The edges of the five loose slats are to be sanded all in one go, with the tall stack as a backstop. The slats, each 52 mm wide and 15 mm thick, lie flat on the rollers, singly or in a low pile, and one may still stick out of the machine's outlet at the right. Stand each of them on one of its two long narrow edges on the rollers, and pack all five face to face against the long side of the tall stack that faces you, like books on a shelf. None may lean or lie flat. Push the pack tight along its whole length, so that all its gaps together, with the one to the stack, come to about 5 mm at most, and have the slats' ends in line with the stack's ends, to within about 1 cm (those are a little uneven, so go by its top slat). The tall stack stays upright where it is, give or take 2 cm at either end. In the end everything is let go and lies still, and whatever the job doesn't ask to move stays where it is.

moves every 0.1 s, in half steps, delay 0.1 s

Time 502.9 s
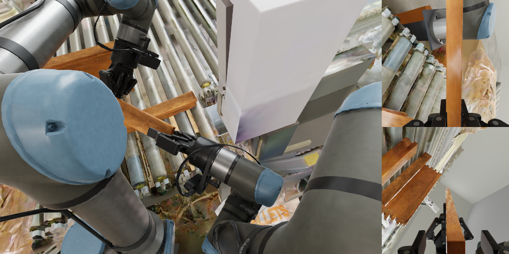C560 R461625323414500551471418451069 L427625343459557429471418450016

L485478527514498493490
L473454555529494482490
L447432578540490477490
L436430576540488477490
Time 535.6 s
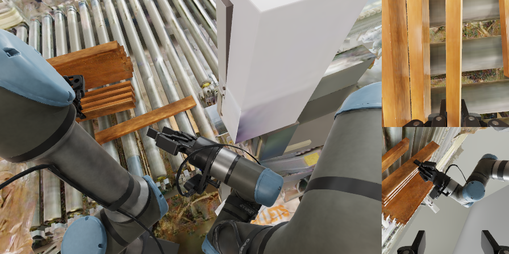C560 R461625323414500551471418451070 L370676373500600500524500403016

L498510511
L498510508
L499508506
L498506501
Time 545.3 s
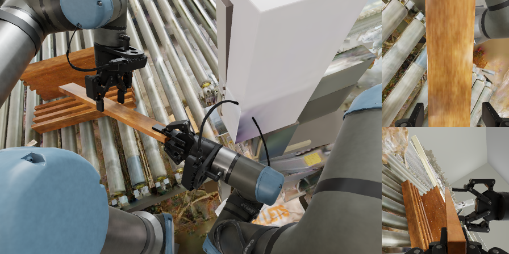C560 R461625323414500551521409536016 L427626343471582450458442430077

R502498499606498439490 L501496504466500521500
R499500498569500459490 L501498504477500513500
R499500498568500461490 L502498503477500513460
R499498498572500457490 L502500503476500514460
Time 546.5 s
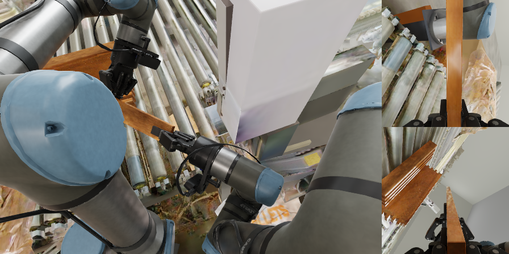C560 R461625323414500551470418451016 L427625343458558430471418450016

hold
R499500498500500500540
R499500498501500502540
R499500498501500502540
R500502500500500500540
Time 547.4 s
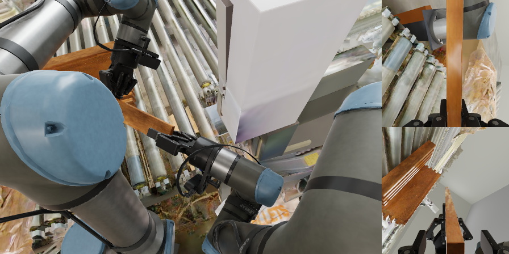C560 R461625323414500551471418450069 L427625343458558430470418450016

hold
L486478529514496493490
L474456557529494485490
L450432579540490477490
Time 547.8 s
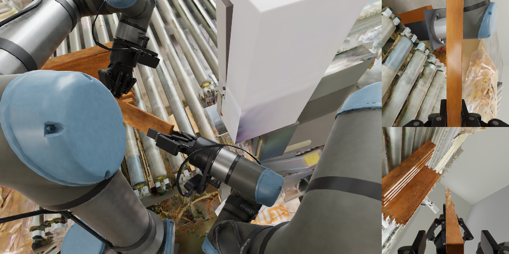C560 R461625323414500551471418451069 L426623346460561432469421447016

L436430576540488477490
L451452549524490486490
L479480522511496495490
hold
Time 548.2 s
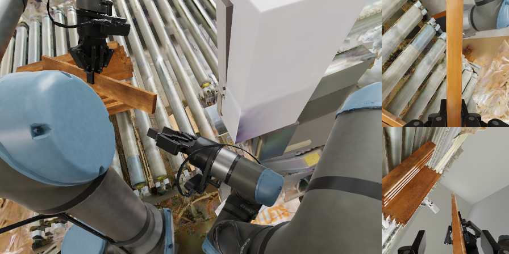C560 R461625323414500551471418451069 L417613357472578444465437430016

hold
hold
hold
L498504501502498499490
L490520507506494498490
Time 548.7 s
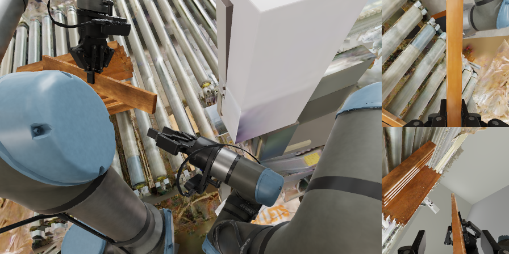C560 R461625323414500551471418451069 L417613357472578444465437430016

L477542513510488498490
L466564521514482495490
L455580526518476495490
L444594529524472493490
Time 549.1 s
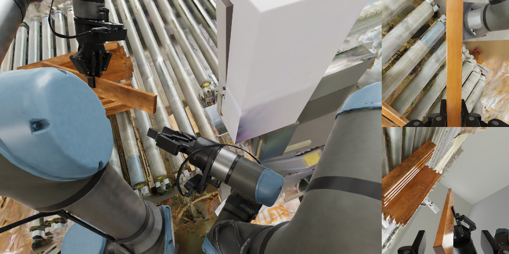C560 R461625323414500551471418451069 L414619359476581447468442425016

L434606528527468493490
L427612524530466494490
L422614520530464494490
L418612515534464496490
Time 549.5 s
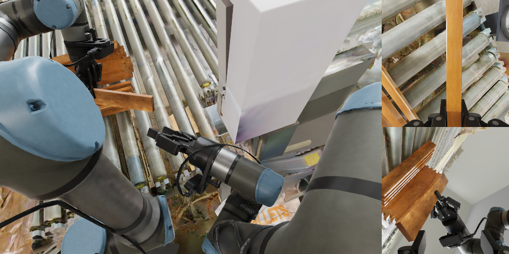C560 R461625323414500551471418451069 L401640365490591459484458411016

L418606511534464496490
L419598503535466498490
L423588497533468499490
L428578491530472501490
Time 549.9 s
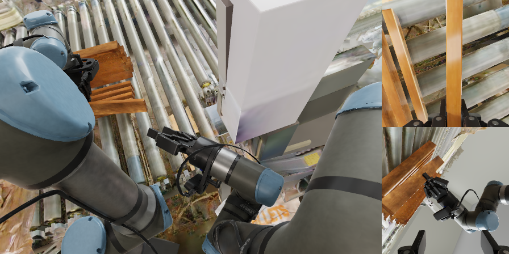C560 R461625323414500551471418451069 L386659367499598478504478402016

L436566488527474501490
L445554484523478501490
L456540486520482501490
L468528488514486503490
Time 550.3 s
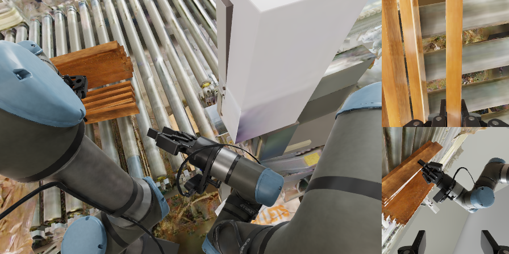C560 R461625323414500551471418451069 L375671364501600494519494402016

L481516494511490502490
L492506496506496501490
hold
hold
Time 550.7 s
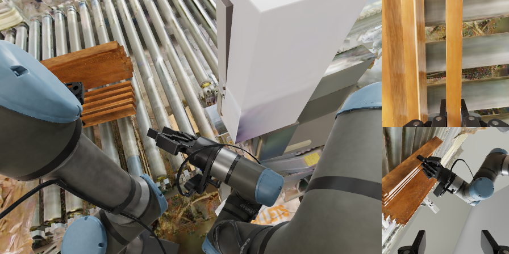C560 R461625323414500551471418451069 L372674363500600500524500403016

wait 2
L499504506
L498508508
L496512512
L496512512
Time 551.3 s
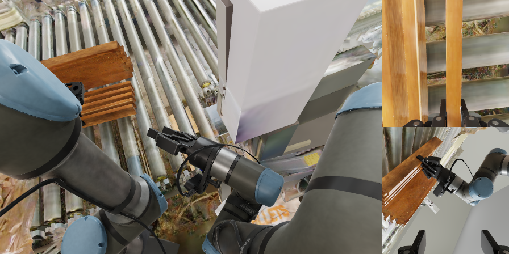C560 R461625323414500551471418451069 L372674364500600500524500403016

L496512512
L498512511
L498512511
L497512514
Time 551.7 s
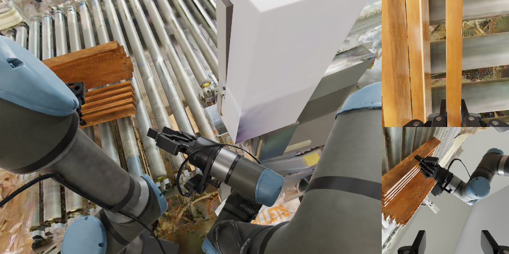C560 R461625323414500551471418451069 L371676365500600500524500403016

L497510509
L499508506
L500506500
L500504500
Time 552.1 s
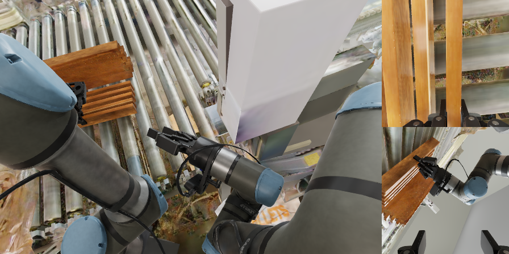C560 R461625323414500551471418451069 L371678367500600501523501403016

L500504500500498500514
L501502502500498500509
L500502500500500500509
hold
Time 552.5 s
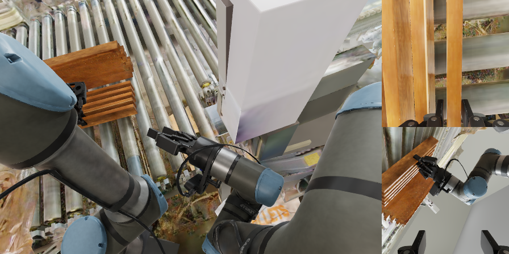C560 R461625323414500551471418451069 L371678367500600501524501403025

L500470500
L500438500
L506426474
L515440444
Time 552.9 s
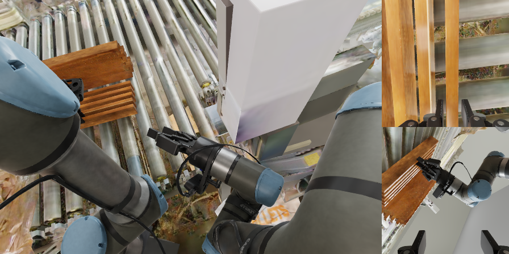C560 R461625323414500551471418451069 L371671366500600501524501403025

L514470449500454500515
L506486477500410500515
L500502500499374498514
L498500501499374498500
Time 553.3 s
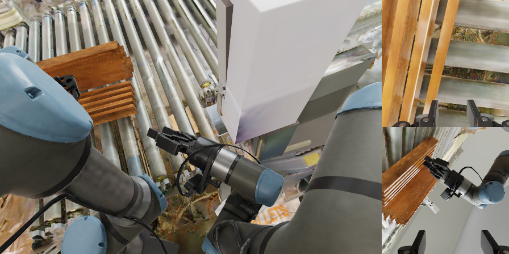C560 R461625323414500551471418451069 L373666360500600501555501416039

L499502503499374498500
L500502500498376501500
L500502500498376501500
L500502500500376500500
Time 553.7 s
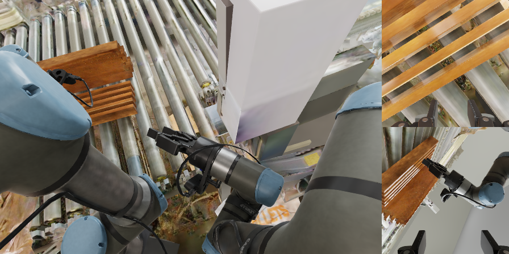C560 R461625323414500551471418451069 L373666360500600500598500480040

L500502500500420500500
L500502500500464500500
hold
hold
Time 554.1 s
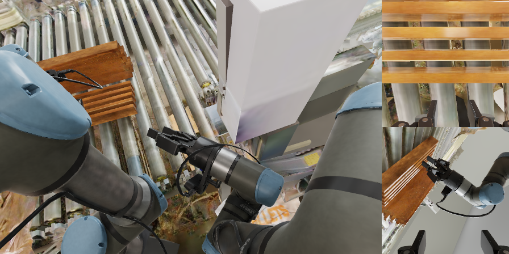C560 R461625323414500551471418451069 L373666360500600500597500524040

hold
L499512503
L498540504506500501500
L496570505510500500500
L500590500513500501500
